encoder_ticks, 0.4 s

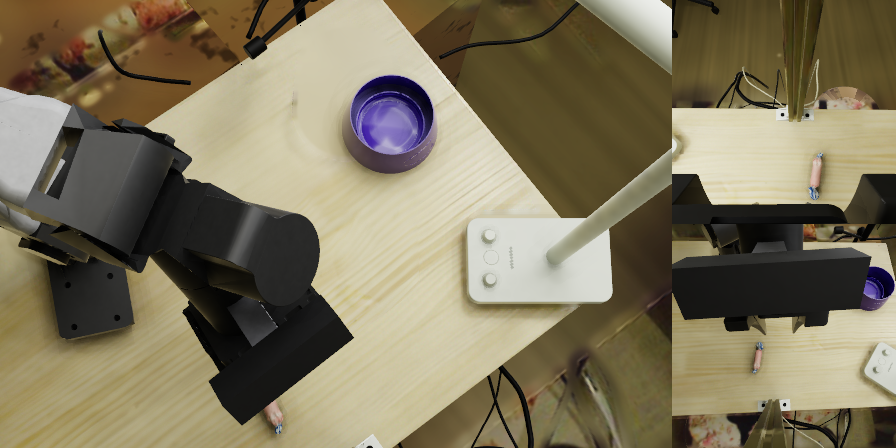R joints -34 53 38 -40 17 26, 166 -148 107, 30 -55 -78, -90 -43 -5, 40. Camera 197 -228 853, 5 21 -98, 98 -21 0
1663,2647,2479,1598,2238,2348,40

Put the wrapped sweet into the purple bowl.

1581,2711,2396,1659,2269,2399,39
